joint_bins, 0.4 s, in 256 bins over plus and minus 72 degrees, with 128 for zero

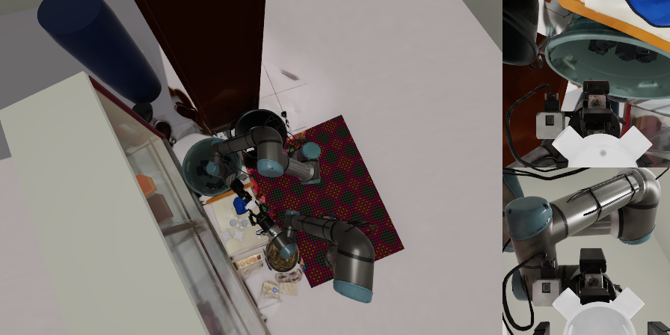R joints 72 -48 89 -14 -44 -95, 455 -54 431, -36 88 31, 34 -18 92, 76. L joints 60 -71 137 -224 -126 -1, 450 -40 433, 35 -89 -30, 87 43 -24, 52. Camera 450 -31 1459, -6 -21 -98, -95 30 -1

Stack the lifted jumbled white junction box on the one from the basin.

128 128 128 128 128 127 105 128 128 128 128 128 128 33
